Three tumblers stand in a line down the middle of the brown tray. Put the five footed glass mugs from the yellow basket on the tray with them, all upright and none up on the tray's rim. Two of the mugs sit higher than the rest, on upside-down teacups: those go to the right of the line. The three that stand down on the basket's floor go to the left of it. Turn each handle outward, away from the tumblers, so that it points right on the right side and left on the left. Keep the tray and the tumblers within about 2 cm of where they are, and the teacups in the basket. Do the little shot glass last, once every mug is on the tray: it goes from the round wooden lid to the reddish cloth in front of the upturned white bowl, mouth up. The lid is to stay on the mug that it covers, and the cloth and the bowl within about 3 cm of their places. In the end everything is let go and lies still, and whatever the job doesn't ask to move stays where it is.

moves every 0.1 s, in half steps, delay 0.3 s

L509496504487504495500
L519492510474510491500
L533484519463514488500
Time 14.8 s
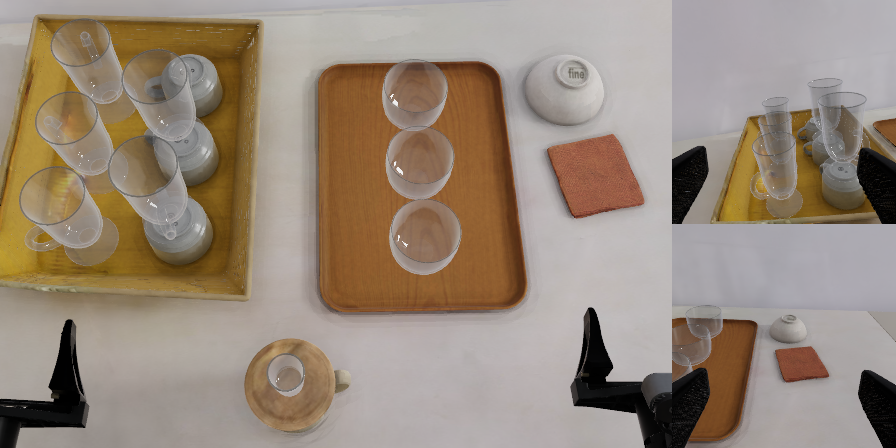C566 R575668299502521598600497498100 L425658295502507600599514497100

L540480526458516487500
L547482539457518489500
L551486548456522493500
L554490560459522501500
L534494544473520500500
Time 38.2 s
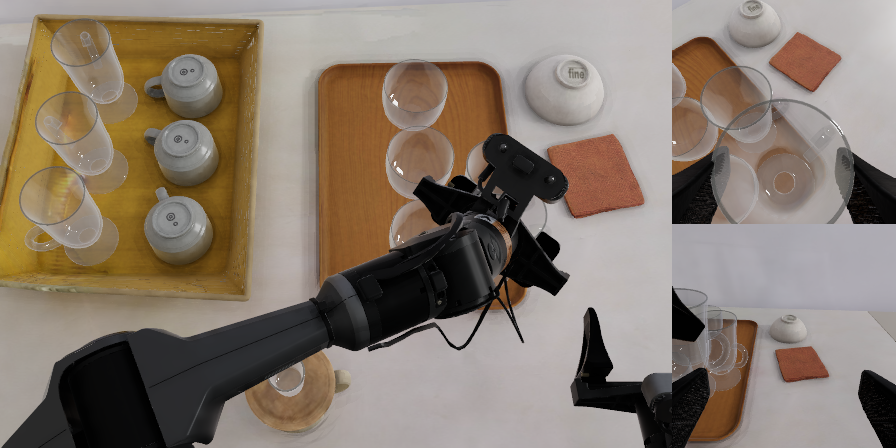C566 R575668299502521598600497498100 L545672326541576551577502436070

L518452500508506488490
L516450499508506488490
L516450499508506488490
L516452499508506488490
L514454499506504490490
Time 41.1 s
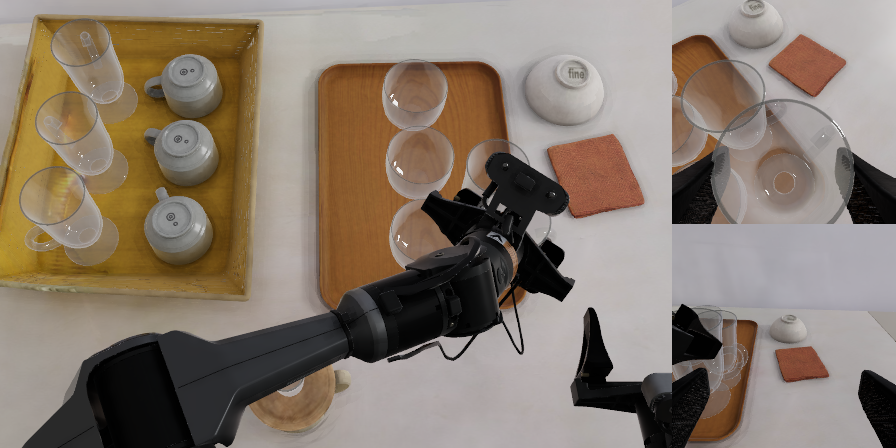C566 R575668299502521598600497498100 L548679327541572555580501440070

L498522509
L496524511
L494526511
L494522511
L494516510
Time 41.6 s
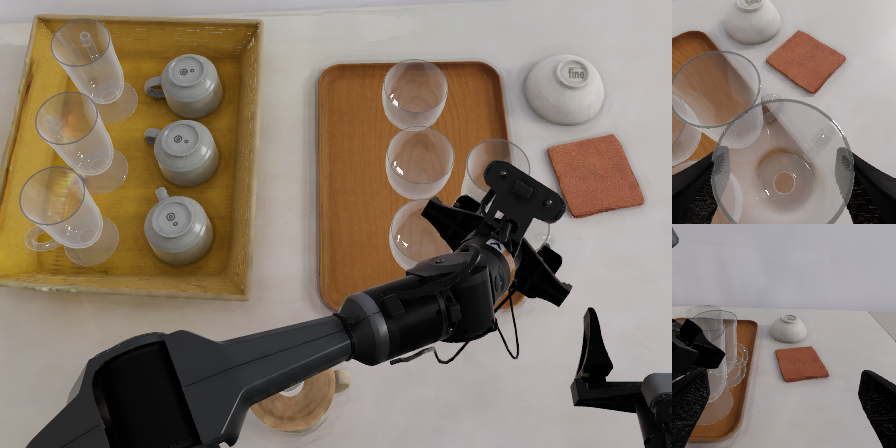C566 R575668299502521598600497498100 L549682327542572555579500439070

L495512507
L495508507
L495508507
L497508507
L497508505
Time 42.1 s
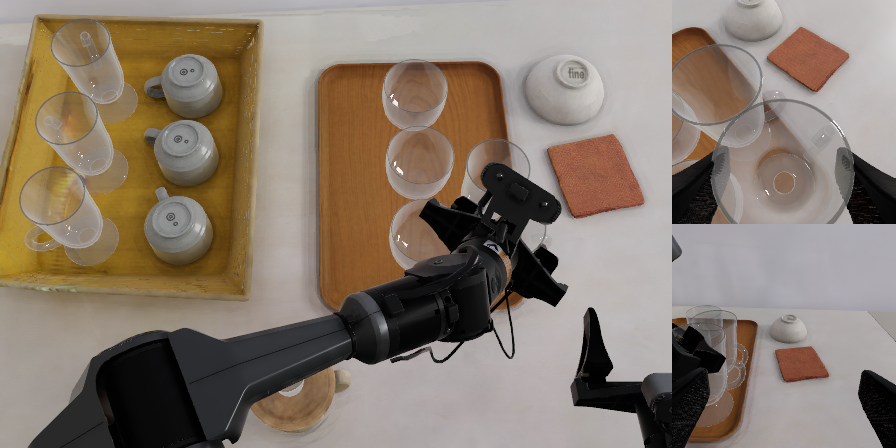C566 R575668299502521598600497498100 L548684328542572555579500439070

L497506503
L498504502
hold
hold
hold
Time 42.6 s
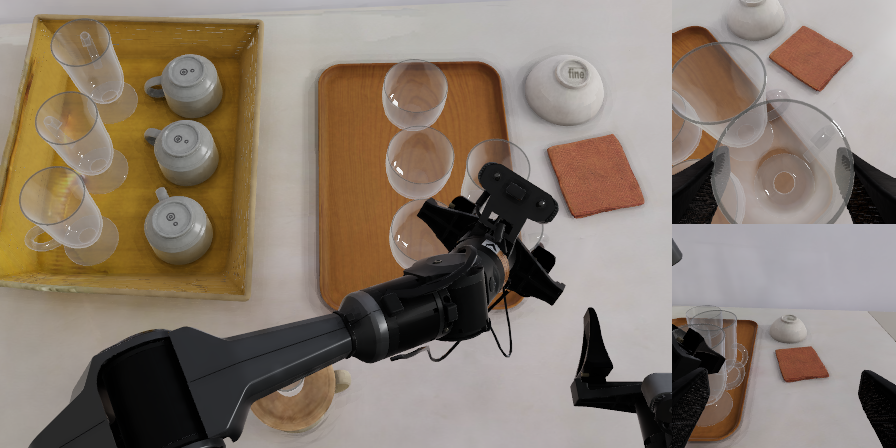C566 R575668299502521598600497498100 L548685328541572556580501440070

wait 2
L502506500
L502516500
L502524500
L500528498
L500526498
L498522498
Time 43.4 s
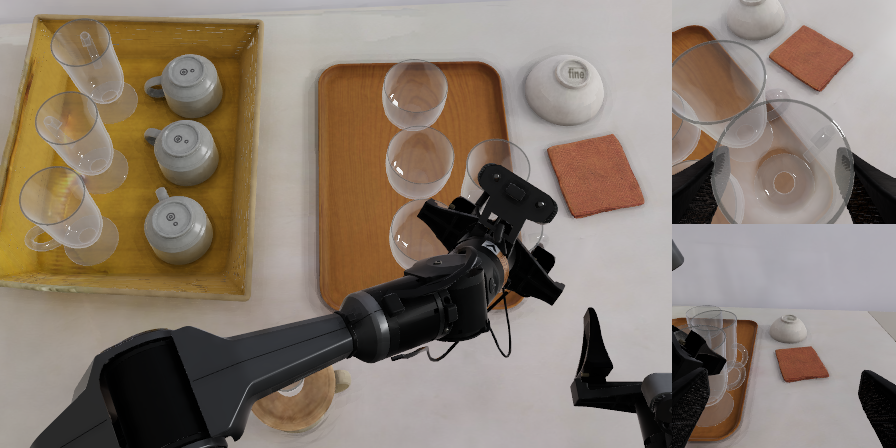C566 R575668299502521598600497498100 L548686328542571556580500440070

L498512498500500500514
L498512498498498500514
L495512497498498502511
L491518498497498505500
L489518498497498505500
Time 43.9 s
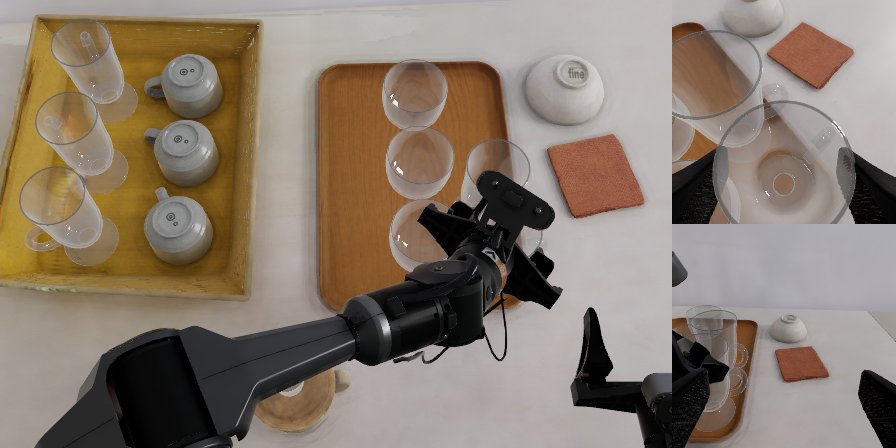C566 R575668299502521598600497498100 L549688329544570556579500439082

L491518496497498505500
L485496489497498505500
L478472482497498505500
L456440479495498505506
L440418478495498505506
L426432488493500508509
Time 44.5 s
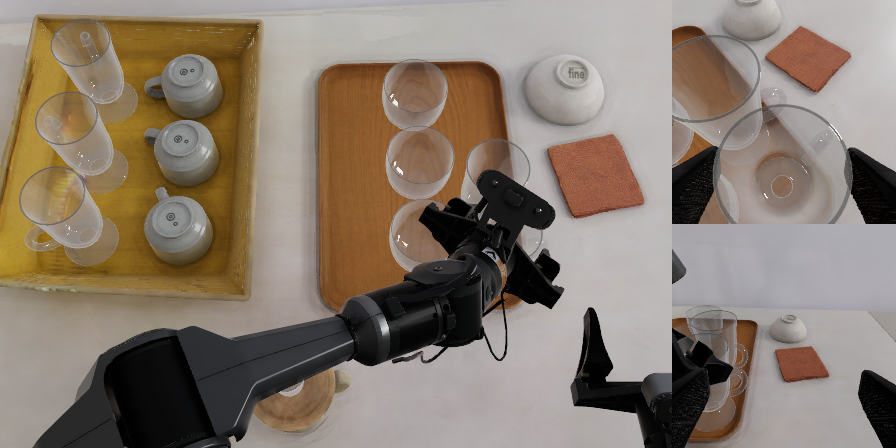C566 R575668299502521598600497498100 L548686328544570557580500439083

L416456502492500508507
L413476513490500510500
L408490518490500510500
L407494516490500510500
L411496515490502510500
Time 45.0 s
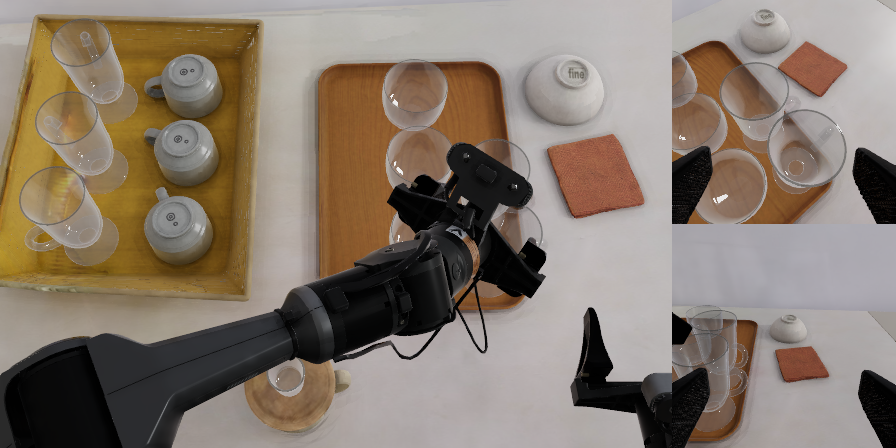C566 R575668299502521598600497498100 L536670327544571555579498439095

L413498515492502508500
L411502515492502508500
L411506513492502508500
L413506515492502508500
L415506515493502506500
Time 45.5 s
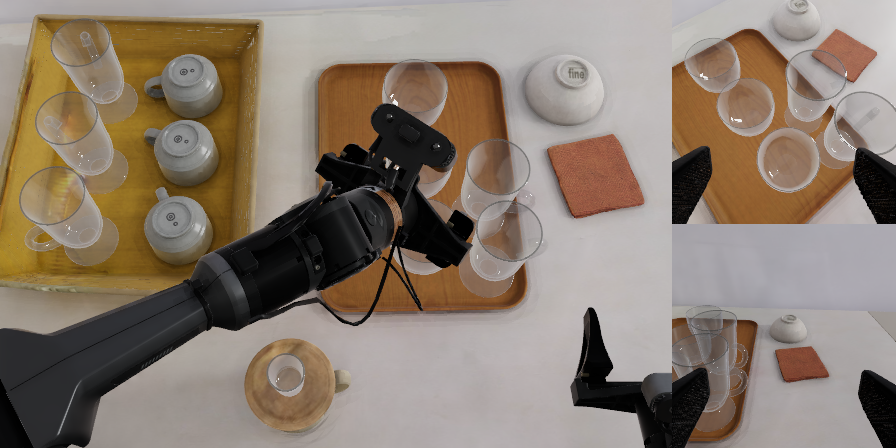C566 R575668299502521598600497498100 L517666332540575552579499439095

L417506514493502506500
L415508515493502506500
L415508515493502506500
L415508513491502506500
L416510508491502506500
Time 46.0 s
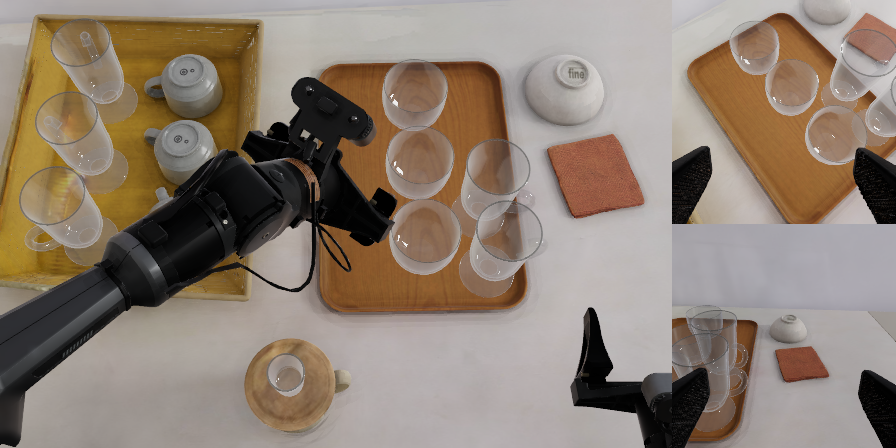C566 R575668299502521598600497498100 L500665337538578550579500439095

L416510508491502506500
L416510508493502506500
L416510508493502504500
L416510508493502504500
L420510507493504504500
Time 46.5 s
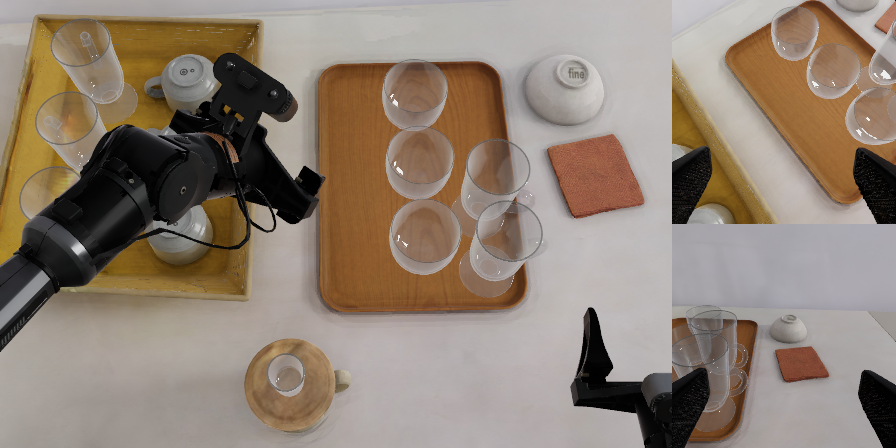C566 R575668299502521598600497498100 L481664342535580549580501440095

L420510507493504504500
L420510507492504502500
L422510507492504502500
L421510505492504500500
L422510507494504499500
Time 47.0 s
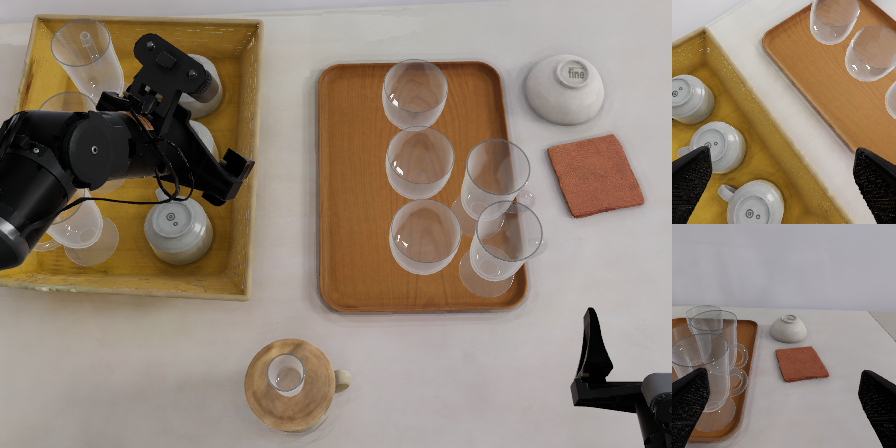C566 R575668299502521598600497498100 L463664346533581548580503440095

L424508510494504499500
L425508512496506499500
L425512514495506497500
L427516514495506497500
L427520514495506497500
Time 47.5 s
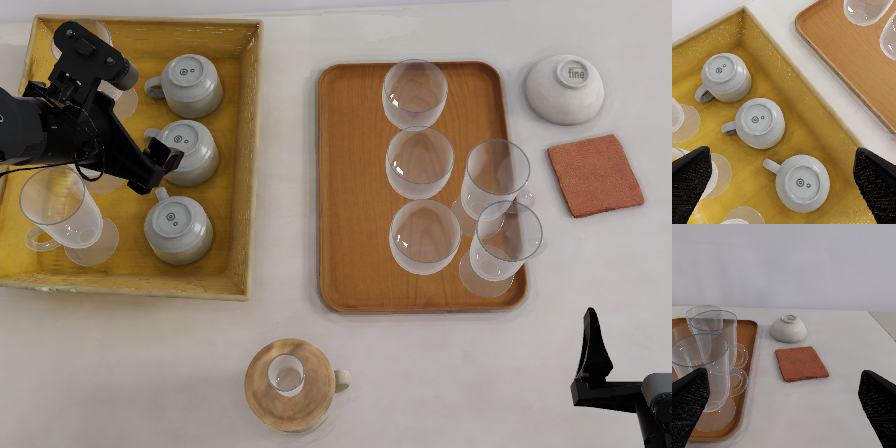C566 R575668299502521598600497498100 L444664349531582547580504440095

L428520516495506495500
L430522515495506495500
L457518509495506495500
L467520507497506495500
L471520506496506493500
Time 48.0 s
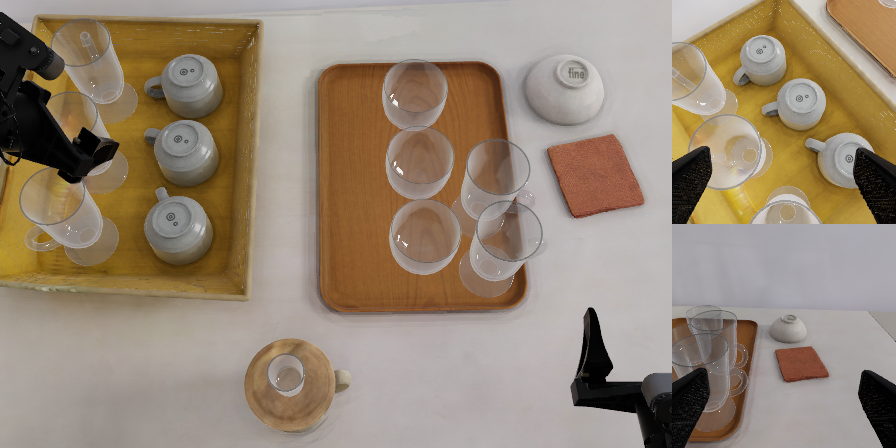C566 R575668299502521598600497498100 L426666353531583547580504440095

L469522507496506493500
L473520506496506493500
L480518504496506493500
L486516503496504493500
L493512504496504493500
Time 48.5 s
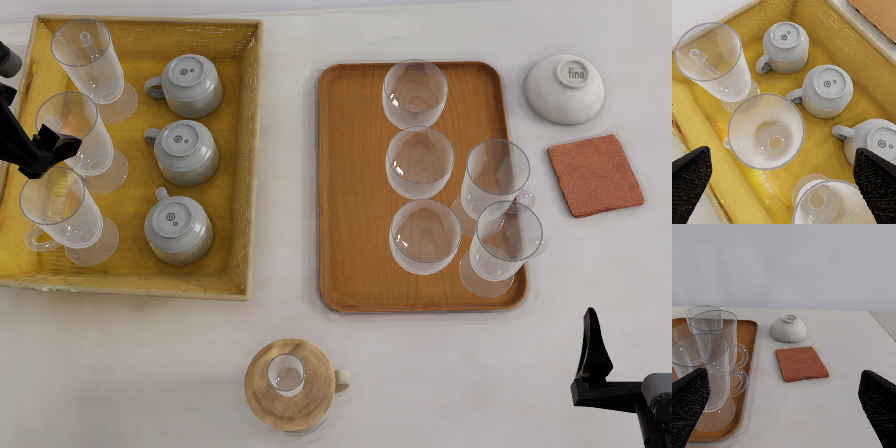C566 R575668299502521598600497498100 L417669355532583547579504439095

L495512503496504493500
L497514503496504493500
L497514503496504493500
L497516503496504493500
L500512500496504493500
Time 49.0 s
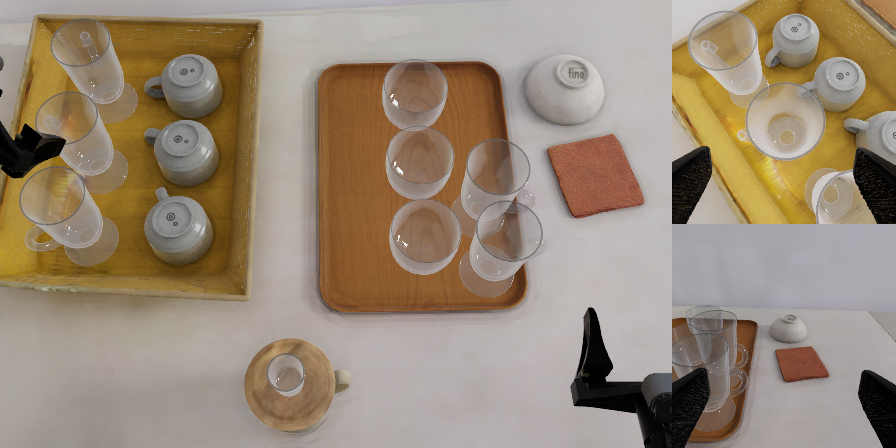C566 R575668299502521598600497498100 L413670356532583546579503439095

L506510499497504495500
L510506498497504495500
L510506500497504495500
L510506500496504493500
L510508498496504493500
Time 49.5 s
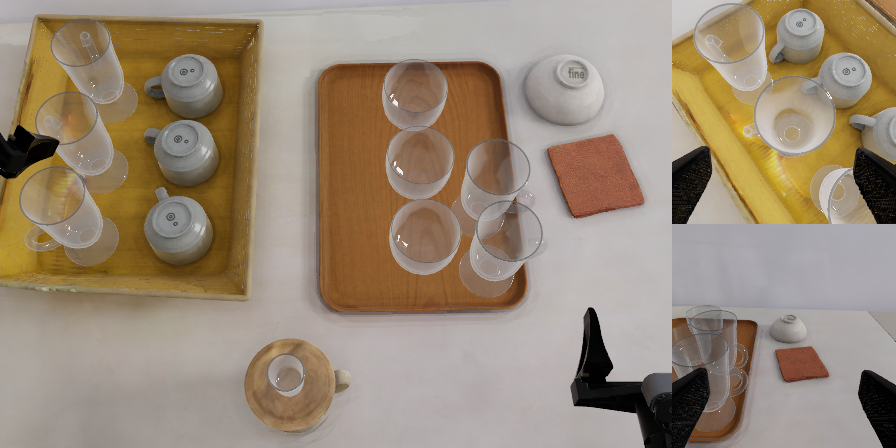C566 R575668299502521598600497498100 L411671356533583546579503438095

L510508498497504495500
L506504499
hold
hold
hold
hold
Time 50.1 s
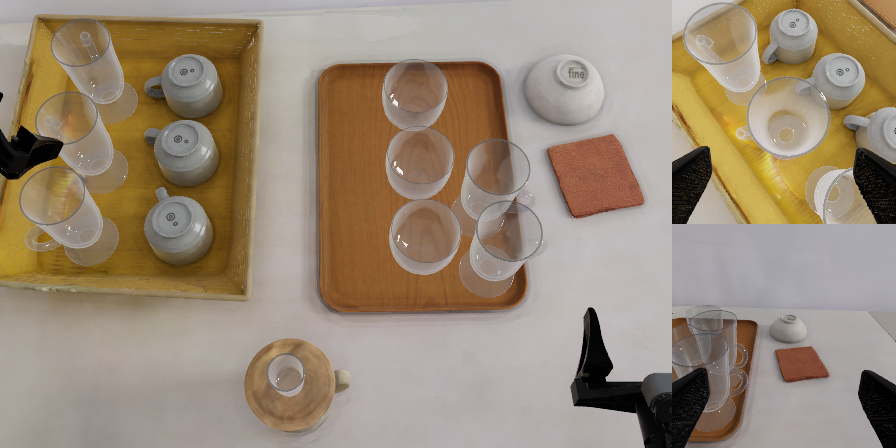C566 R575668299502521598600497498100 L413672356536582544578500437095

hold
L503508505
L508518510
L522540524
L532558536
L535560537
L530556532
L522548528
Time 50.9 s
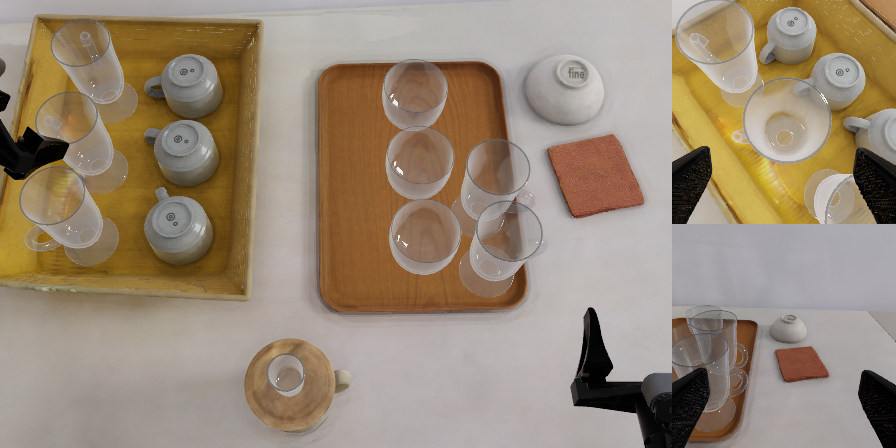C566 R575668299502521598600497498100 L415677358537582543577499436095

L517536523
L514530517
L510518510502498502460
L505510505502498502460
L503506503502498502472
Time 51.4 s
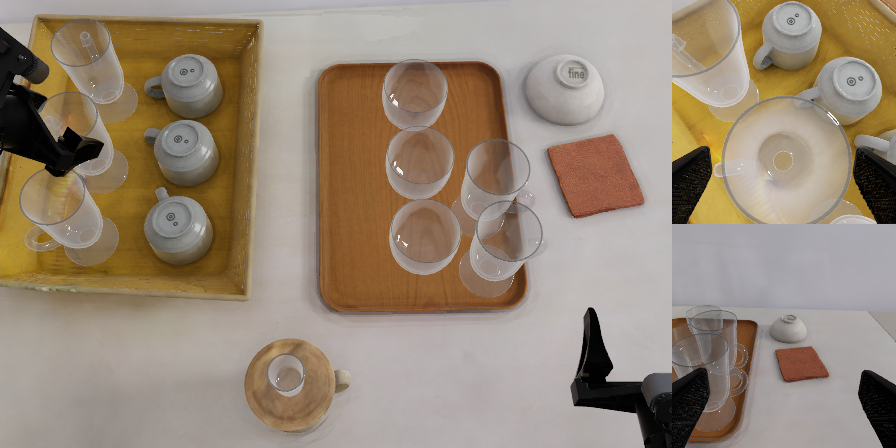C566 R575668299502521598600497498100 L419686364537583543577499436095

L502506502500498502483
L502506502500498502483
L502506502500498502483
L502488502
L500470500
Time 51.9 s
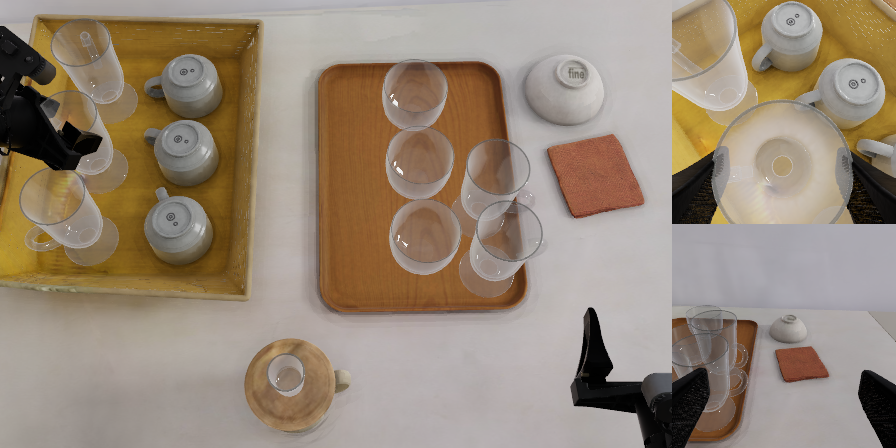C566 R575668299502521598600497498100 L420686364537582543577499436070

L502446500
L506422499
L520386498502498502490
L536356496504494501490
L554344492504490501490
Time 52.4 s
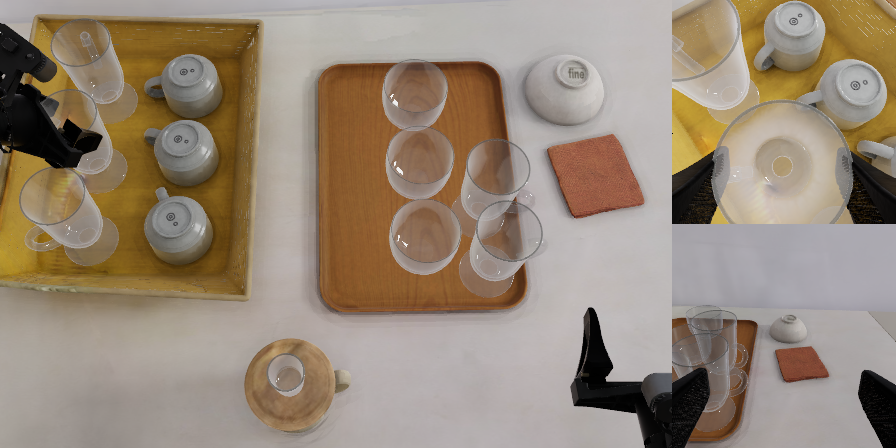C566 R575668299502521598600497498100 L420685364536584542578498438070

L563346488504486501490
L577362487502482502490
L586374489503478503490
L587402497505480503490
L582422502507482503490
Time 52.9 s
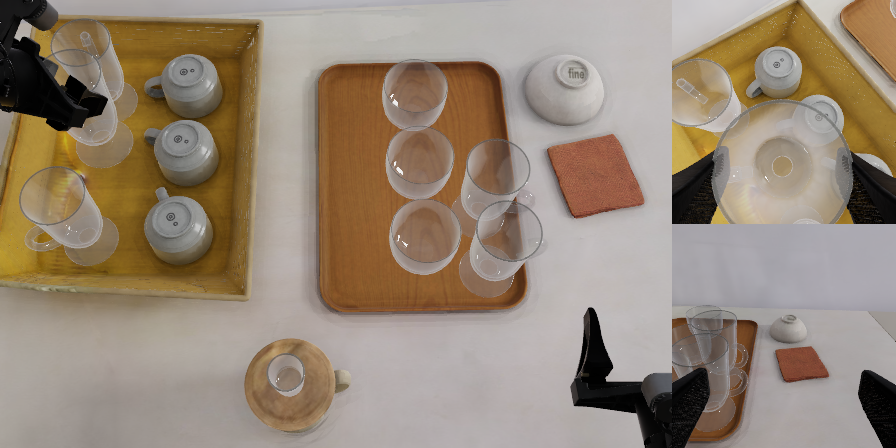C566 R575668299502521598600497498100 L431662364533584543582497443070

L574438508507484503490
L574446510509486502490
L576452512508486500490
L576458512510486500490
L576458512510484498490
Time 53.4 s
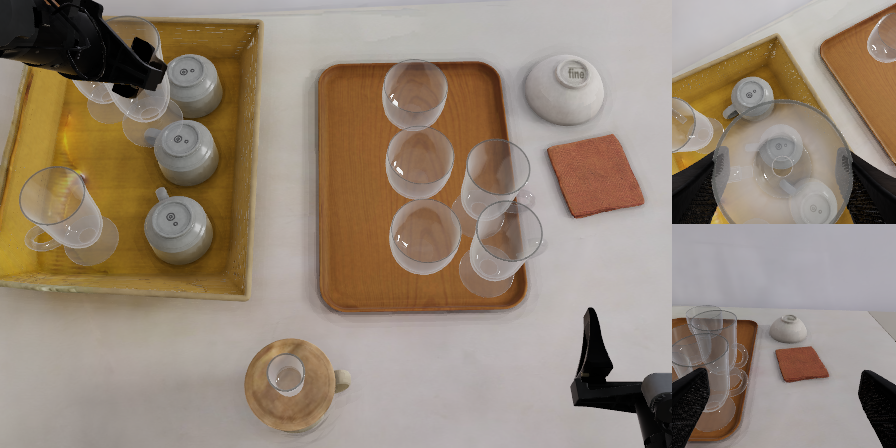C566 R575668299502521598600497498100 L450651364526585545587498451070

L577458514512484497490
L575458514511484495490
L575464514513484495490
L575468516514484497490
L573470517514484497490
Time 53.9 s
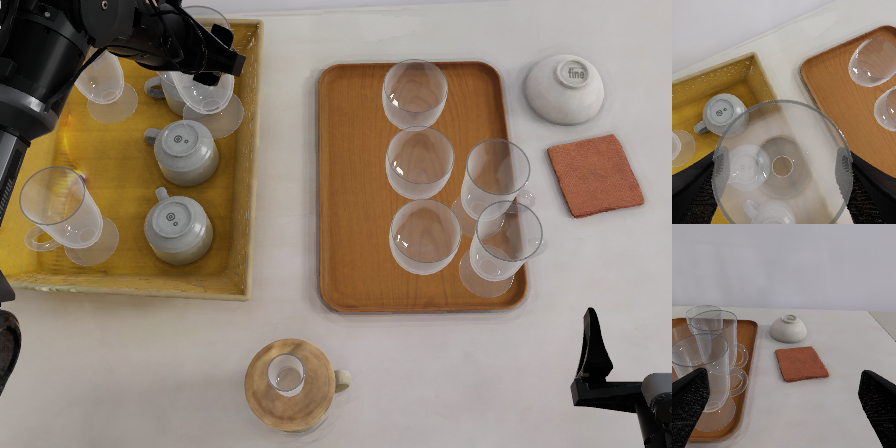C566 R575668299502521598600497498100 L468650366523585547591498458070

L574474519516482497490
L571480517516482497490
L569482518518482496490
L564492521518484496490
L560498524518484496490
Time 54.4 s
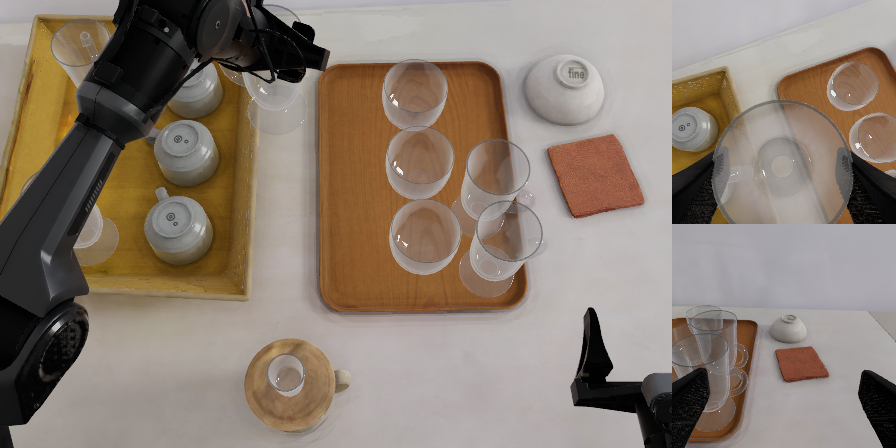C566 R575668299502521598600497498100 L486653367519584550594499466070

L557500526519484494490
L547500529519486494490
L537494527521488493490
L526484527519492494490
L520476524520494496490
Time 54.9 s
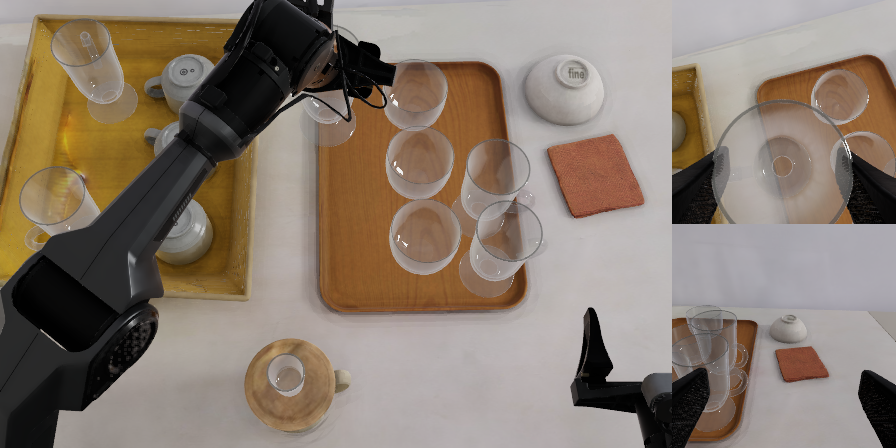C566 R575668299502521598600497498100 L500664369513584553597500475070

L515472521518494496490
L513466520517496494490
L511458520519496494490
L509454521519498494490
L506458519517498494490
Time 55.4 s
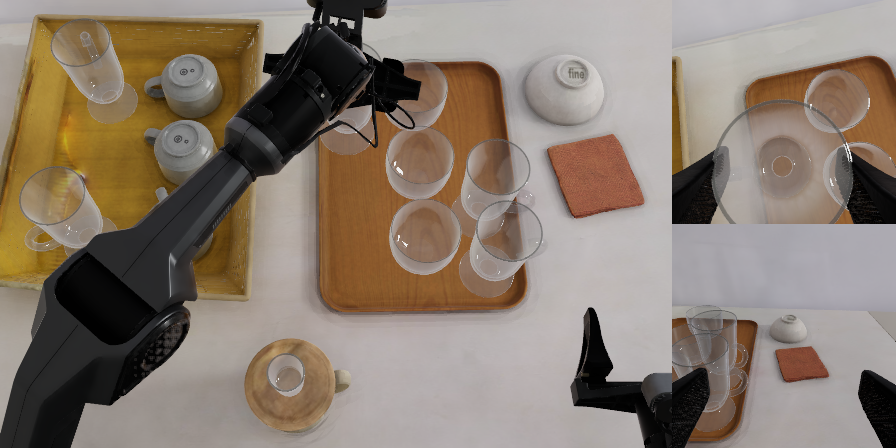C566 R575668299502521598600497498100 L504672370511583555598501479070

L508462519517498494490
L508464517516498497490
L506462517516498497490
L503458516516498497490
L501450516515498495490
